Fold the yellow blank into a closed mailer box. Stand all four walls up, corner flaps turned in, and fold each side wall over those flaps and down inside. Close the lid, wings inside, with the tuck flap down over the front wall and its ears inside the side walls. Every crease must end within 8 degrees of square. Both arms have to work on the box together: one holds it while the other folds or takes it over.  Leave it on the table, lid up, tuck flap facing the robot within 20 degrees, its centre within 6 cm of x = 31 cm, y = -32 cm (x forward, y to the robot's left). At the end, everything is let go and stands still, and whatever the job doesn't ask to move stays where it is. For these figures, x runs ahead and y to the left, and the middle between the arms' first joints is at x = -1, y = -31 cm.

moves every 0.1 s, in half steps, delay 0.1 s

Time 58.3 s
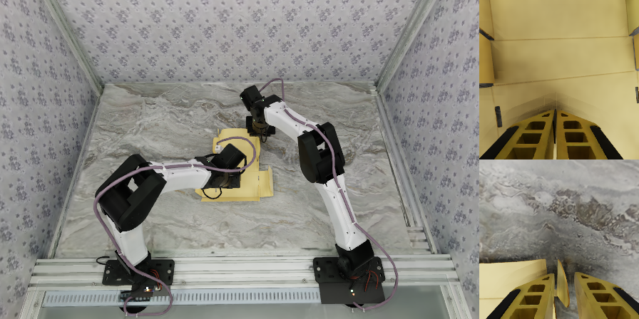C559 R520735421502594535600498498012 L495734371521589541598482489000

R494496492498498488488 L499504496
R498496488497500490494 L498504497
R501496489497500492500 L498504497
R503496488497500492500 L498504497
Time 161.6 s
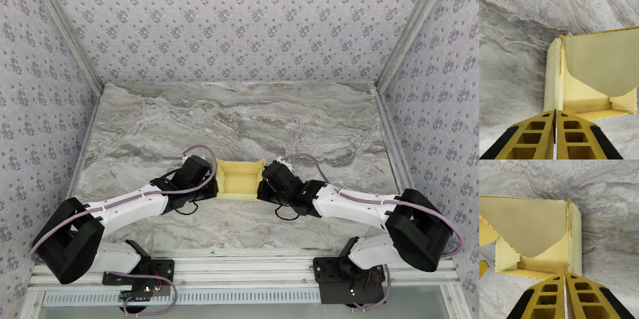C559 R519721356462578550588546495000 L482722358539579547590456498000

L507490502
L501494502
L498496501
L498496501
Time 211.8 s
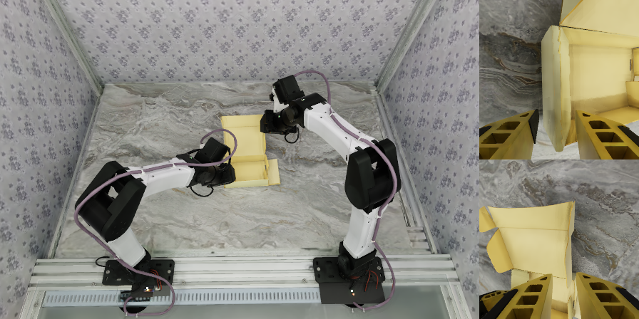C559 R526703400465587535594533513021 L491728369532588536593465504034

R548498444482488532511 L494506515506494521500
R537498447485488530507 L494508515505494519500
R533502451488490533512 L496514514505494522493
R526512443487488538512 L496516514503494523493
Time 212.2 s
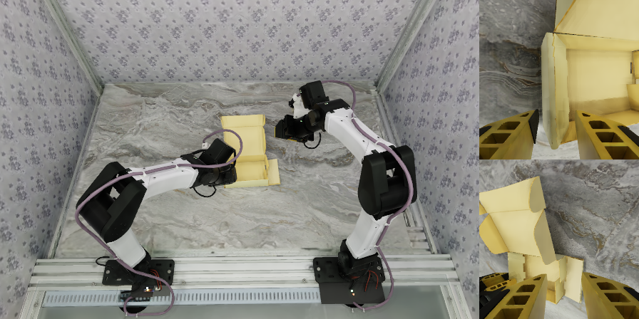C559 R537706393453584527588547509037 L491727370525588541596471503031

R519512447489488534507 L496516514502494522500
R511520453490490536512 L494516512500494523495
R498520458495490535511 L492516512499496524495
R494524457495490535506 L492518512497496525500
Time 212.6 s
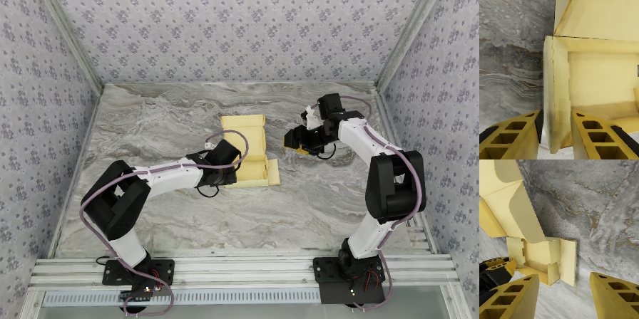C559 R543713385441578519580560504054 L491727371518588543598479504023

R485520468496492531512 L490518510496496524500
R477512480500492528512 L489518509497496522500
R473508488503492526507 L489518506496498521500
R475508491500494523500 L491518505496498518500
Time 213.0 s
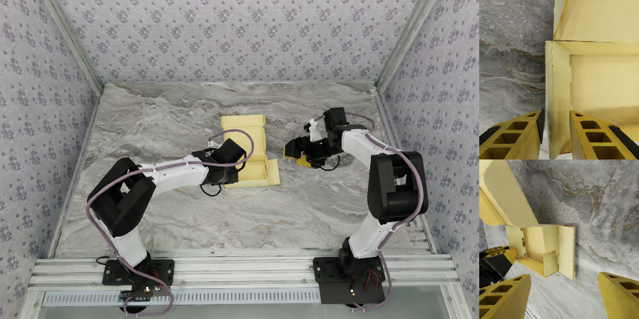C559 R543718380432572516573568502065 L491727371511589543599485504022

R480508491498496520500 L492516506495498517500
R483510491495496517500 L493516508497498515500
R484514490492498516500 L495516507497498515500
R484518490491498515500 L495516507497498515500
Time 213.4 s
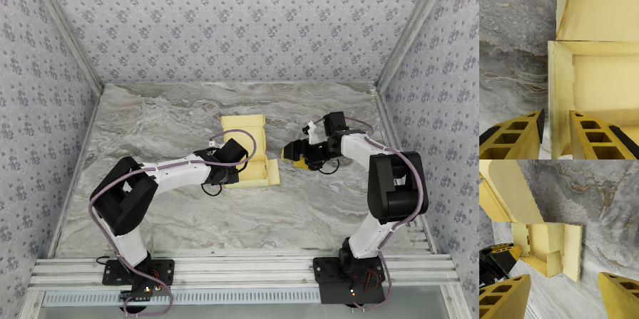C559 R541718379428568516569572505065 L490728371508590543599488505022

R487518490490498513500 L494516505496498514500
R488516492489498512500 L492516506495498519494
R491514492490498510500 L491512505497498525494
R491512492491498507500 L494506505499500521494
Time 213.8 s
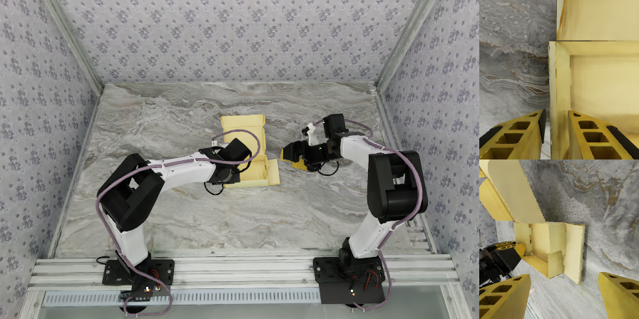C559 R540719379426566516567574505065 L490729372502591542600495505018

R493512491491498507500 L494504499498500514500
R493512491491498507500 L490502497499500508500
R494510492491500505500 L492502499
R495506494494500505500 L494504499
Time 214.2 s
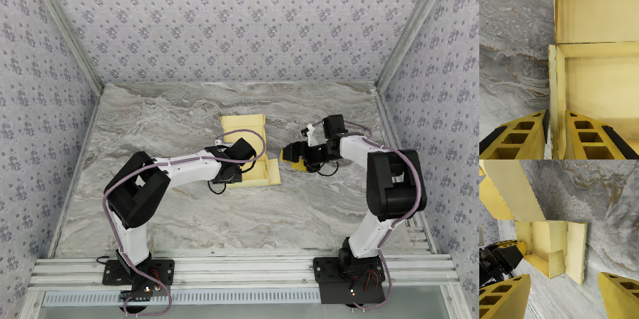C559 R540720379425565514566575504065 L490730373497591542600501505014

R498502497 L497502500
hold
hold
hold
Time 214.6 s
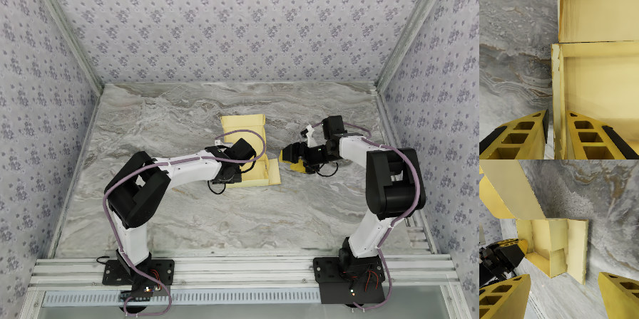C559 R539721378424563513564577503065 L490730373496591542600502505014

hold
hold
L500500500500500500485
L500500500500500500485
L500502500499500498494
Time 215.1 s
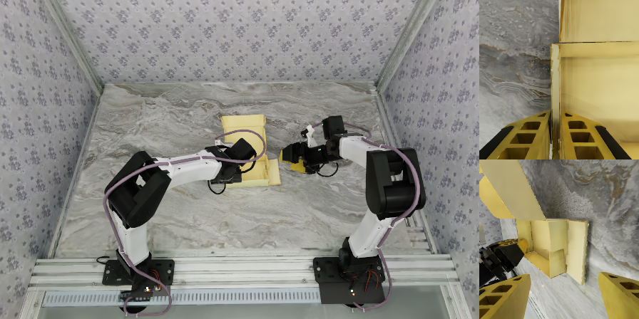C559 R539721378424563513564577502065 L490730373495591542600503506006

L500502500499500498494
L502502499499500498494
L502500499
L500500500
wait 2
R475508504499500498483
R452516510499502498483
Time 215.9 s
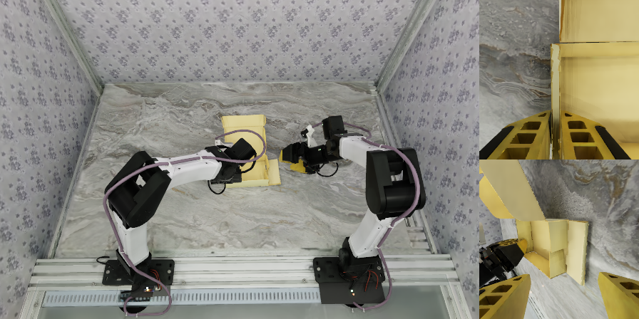C559 R539721378424563513564577502062 L490730373495591542600503506006

R453516509500502497489
R449516510502500496485
R456514515503502498485
R457514519505502496492
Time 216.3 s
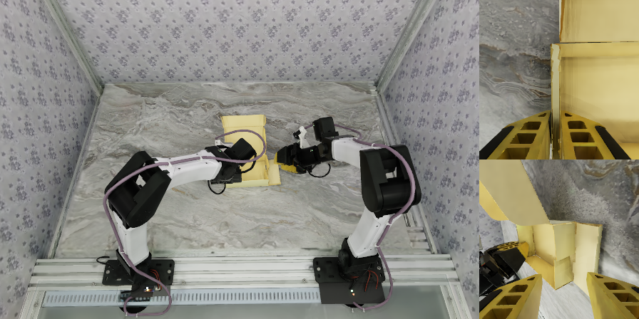C559 R532723379423563512563578501035 L490730373495591542600503506006

R468510515505502496500
R472504512505502496500
R473500511505502496500
R471502508503502495500
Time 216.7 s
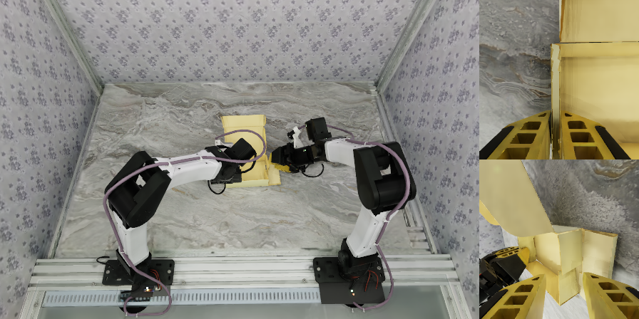C559 R528725380423562512563578500034 L490730373495591542600503506006

R474502506503500495500
R478502507503502495500
R479500509506502495500
R476500509506500495500
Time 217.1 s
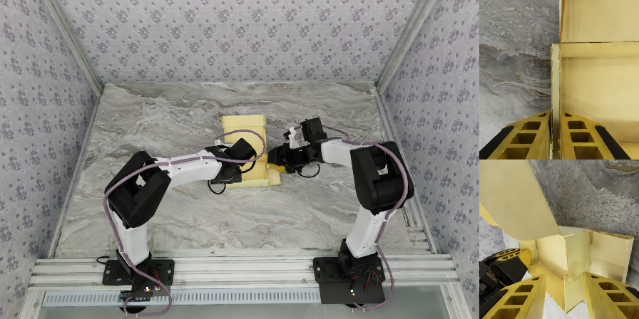C559 R525725380423563512563578500034 L490730373495591542600503506006

R475500507506500495500
R479500506505500496500
R486498508505500496500
R491498507506502495500
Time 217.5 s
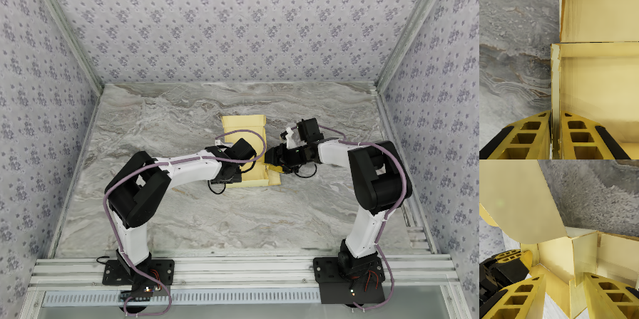C559 R523725379423563512563578500034 L490730373495591542600503506006

R491498507506500495500
R491498507506500495500
R491498507506500495500
R492496506505500496500
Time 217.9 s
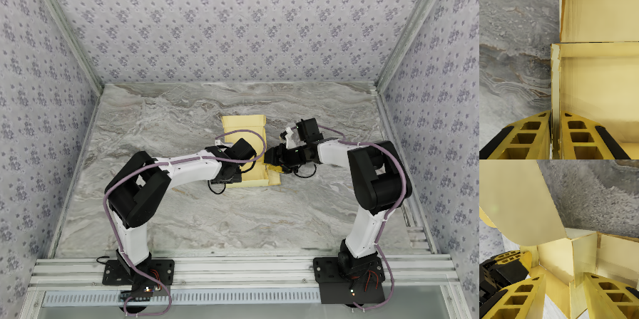C559 R523726379424564512564577500034 L490730373495591542600503506006

R496494508
R499494508
R499492508
R498492507
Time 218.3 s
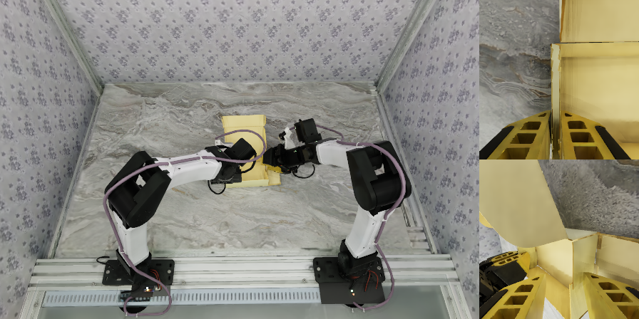C559 R522726380425565513565576500034 L490730373495591542600503506006

R498492507
R497492505
R497494502
R498496501
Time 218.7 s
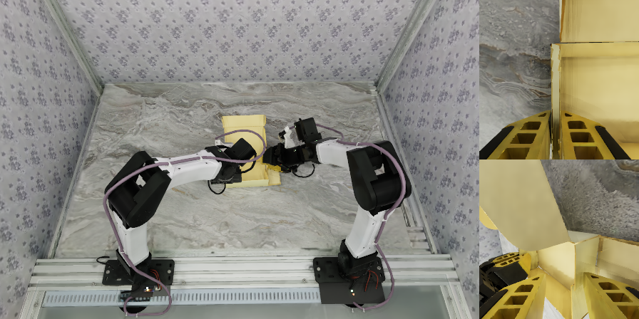C559 R522725380425564513565576501034 L490730373495591542600502505006

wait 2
R494498499
R489498499
R492498499
R496500501
hold
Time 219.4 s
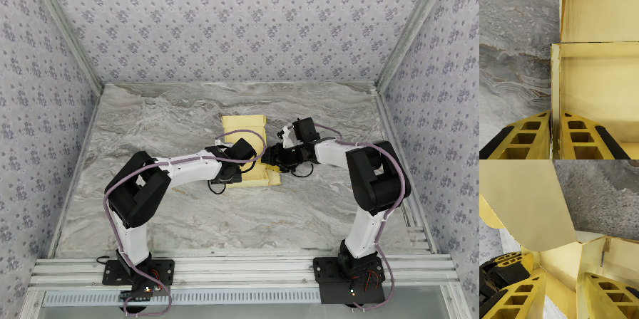C559 R521725380424564513565576501034 L490730373495591542600502505006

hold
R520498502
R538496500
R544494498497516500500
R544492491493532498500
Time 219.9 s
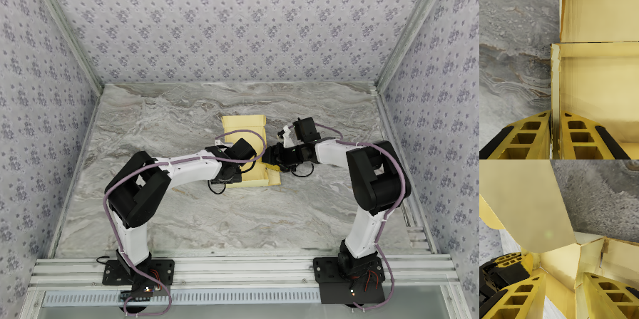C559 R522725381424564514565576501034 L490730373495591542600502505006

R539490479490542497510
R536488481490550497510
R534486491492556496512
R531490494491556495507
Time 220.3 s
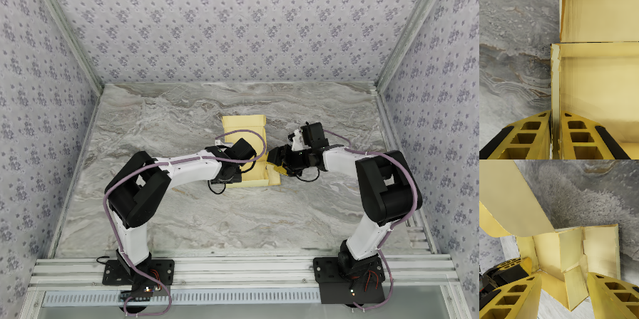C559 R528724379429566525565575486045 L490730373496591542600502505006

R527492489491558495510
R528494488491558495507
R529496485491560495510
R530498484491562495507
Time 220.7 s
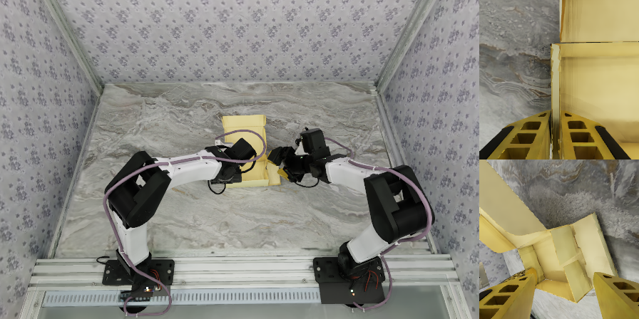C559 R530722377439569538561572466057 L490730373496591542600502505006

R528500483491562495511
R526504482491564495507
R523508481489564493510
R522514480487566493507
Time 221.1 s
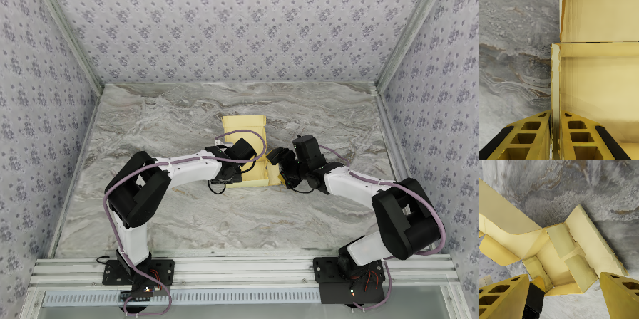C559 R529720374450572549551570450069 L490730373496591542600502505006

R523520481485566491511
R526526482484568490507
R524524489486568488510
R522522495486568488507
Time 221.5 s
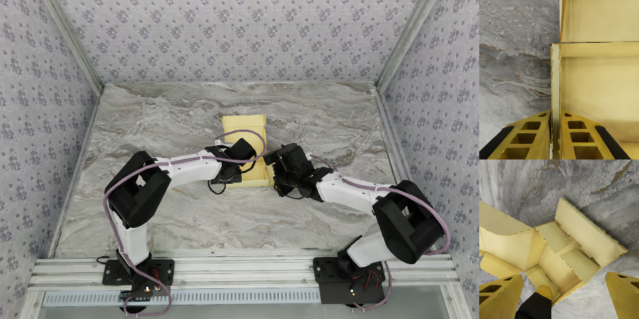C559 R527721371464575556536566434082 L490730373496591542600502505006

R526528500490554487500
R536534500493538488500
R540538499496524488500
R536536497496516488500
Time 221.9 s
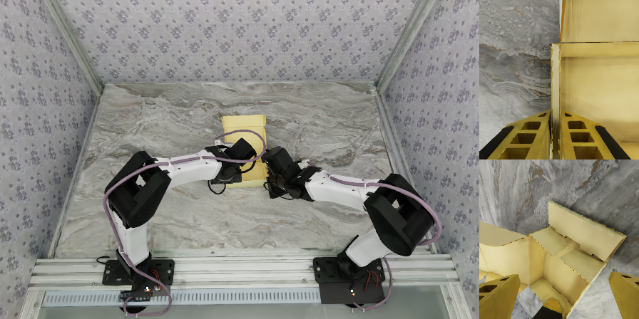C559 R525723372476577559522564426087 L490730373496591542600502505006

R533536497496510488500
R529534498497508490500
R529534498498508491500
R528534496498508491500
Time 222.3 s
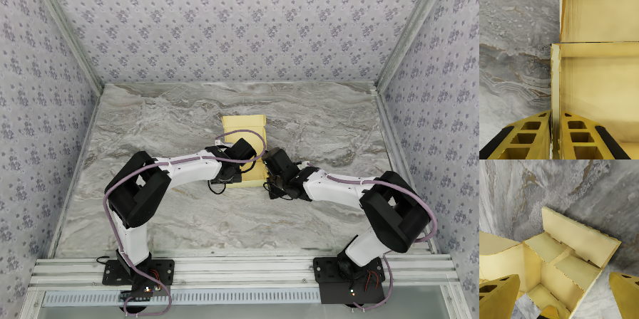C559 R526725372479578559521562425087 L490730373496591542600502505006

R529530495498508491500
R531528494500506490500
R531526494500506490500
R531526494498506488500
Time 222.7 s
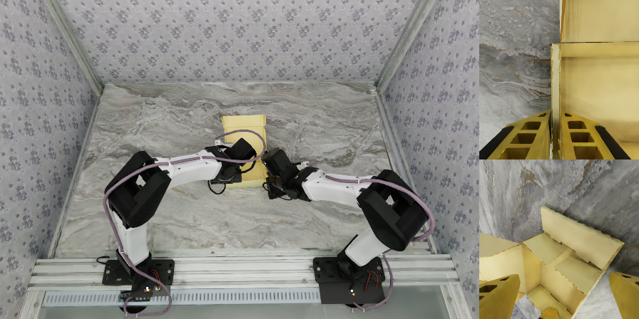C559 R525726372479578559520563425087 L490730373496591542600502505006

R531524494497506490500
R526522494498506491500
R519514495498504494500
R512508498
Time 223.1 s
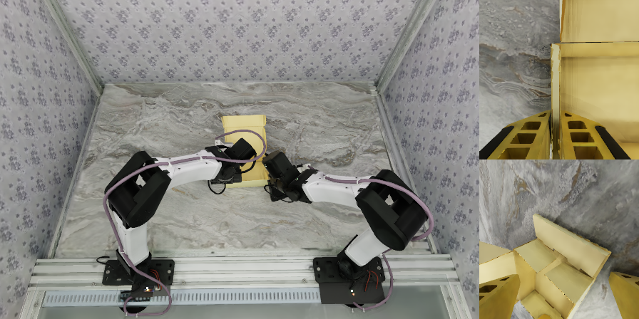C559 R528728371482579559521561424087 L490730373496591542600502505006

R504502502
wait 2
R502502503
R503504508
R502506506
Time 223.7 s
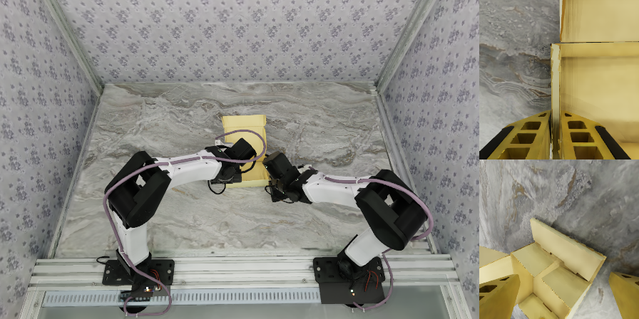C559 R529729371483579559521561424087 L490730373496591542600502505006

R500508503
R499508498
R499508498
R499508496
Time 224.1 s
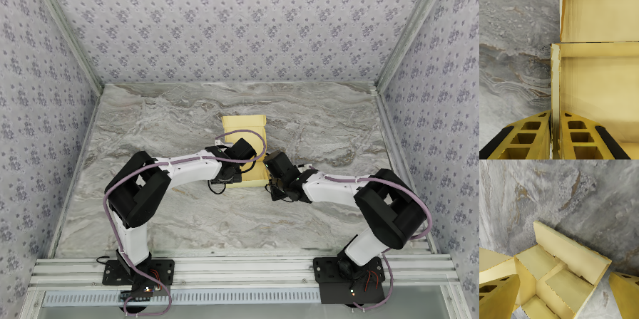C559 R529729372483578560520562424087 L490730373496591542600502505006

R499508496
R499508496
R499508496
R499508496
R499508496
R501508494
R501508494
R501508494
R501508494
R501508494
R501508494
R499506496
R500502497
R500500497
R500496497
R500496497
R500496497
R501496502
R501496504
R498496507
R495496507
R492496506
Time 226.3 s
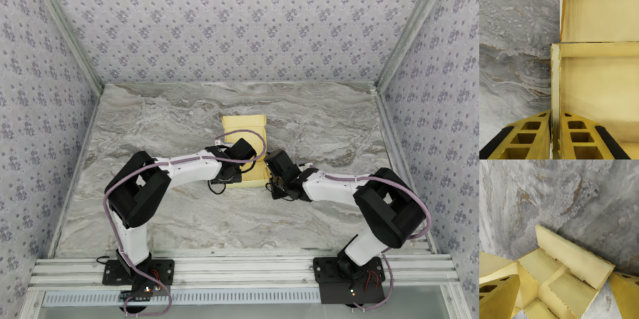C559 R530729374484578560519562424087 L490730373496591542600502505006

R494496505
R492496506
R493496508
R493494508
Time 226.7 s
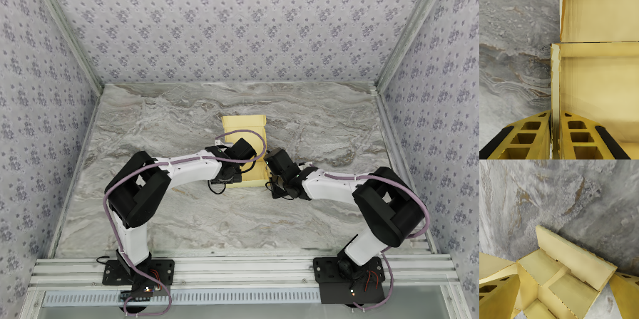C559 R530729374484579559519561424087 L490730373496591542600502505006

R493494508
R492494506
R492494506
R492494506
R495492507
R493490508
R493488508
R495486507
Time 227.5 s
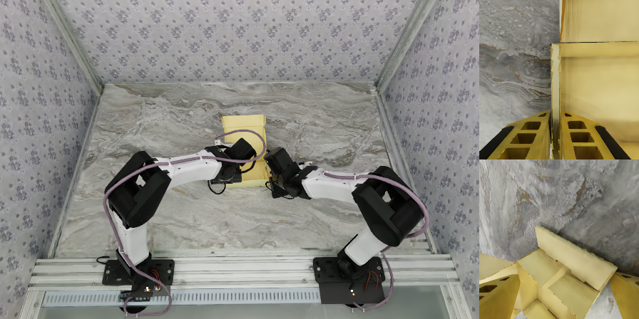C559 R530729374484579559520561423087 L490730373496591542600502506006

R495484507
R495484507
R495482507
R495482507
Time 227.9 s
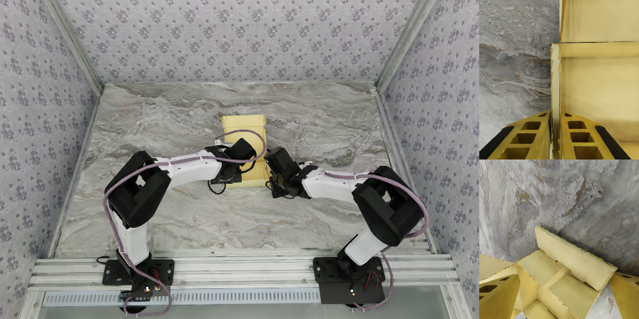C559 R530729374484580558520560423087 L490730373496591542600502506006

R495482507
R492482506
R492482506
R492482506
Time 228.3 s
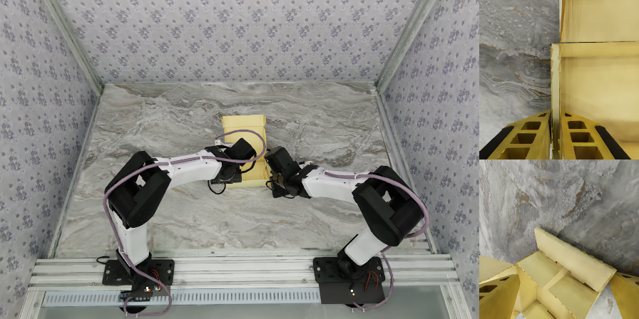C559 R530729374485580558520560423087 L490730373496591542600502506006

R492484506
R494486505
R494486505
R494488505
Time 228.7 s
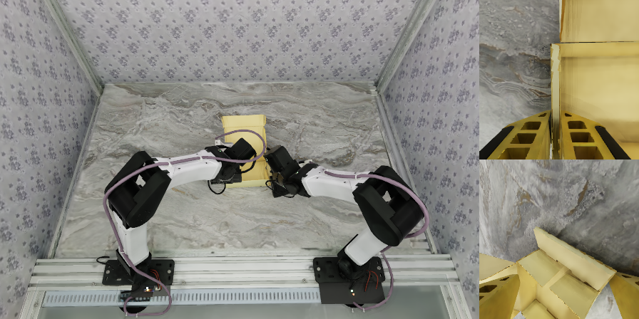C559 R530728374485581557522559422087 L490730373496591542600502506006

R494488505
R494488505
R494488505
R497490505
R497492505
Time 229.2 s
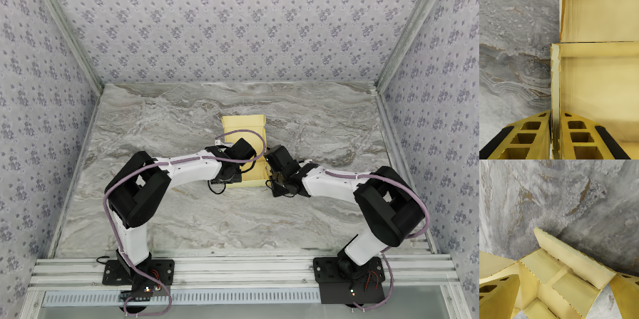C559 R530727375484580558522560423087 L490730373496591542600502505006

R498496504
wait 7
R497502502
R497508502
R497512502
R496516501
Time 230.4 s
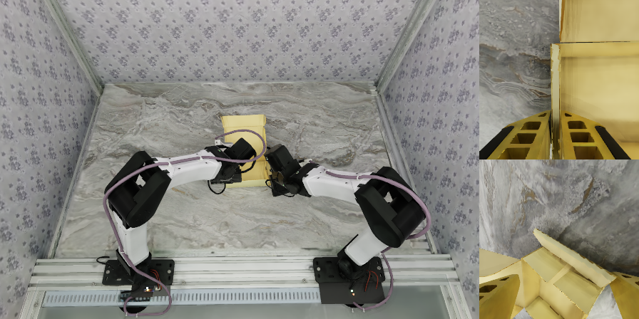C559 R529727375483579558521561423087 L489730373496591542600502506006

R499518498
R500520497
R503520490
R503520485
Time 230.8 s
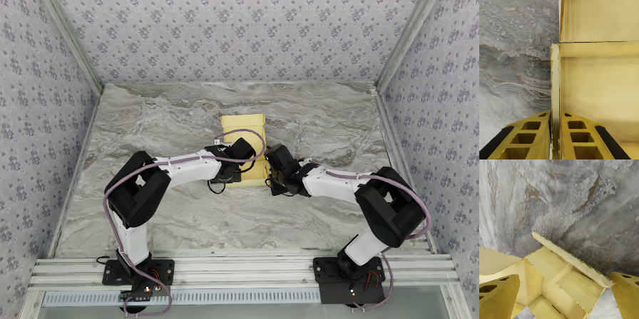C559 R529726375483579559521562424087 L489730373496591542600502506006

R502518480
R503514475
R504510476
R507508477
R508512478
R510518477496502495500
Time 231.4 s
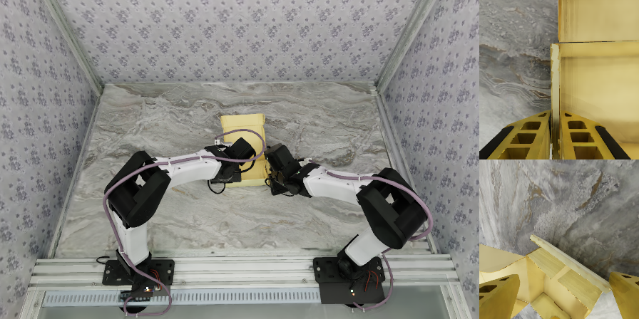C559 R528725375482578560520563425087 L489730373496591542600502506006

R510520477495502494500
R510520477495502494500
R510520477495502494500
R511520478495502494500
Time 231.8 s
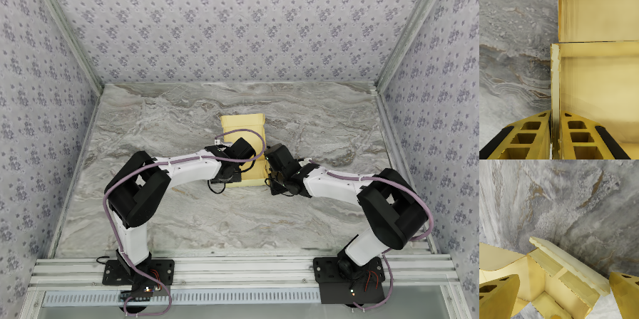C559 R528725375482578560520563425087 L490730373496591542600502506006

R512520483495502494500
R510516487496500495500
R507510492
R503508495
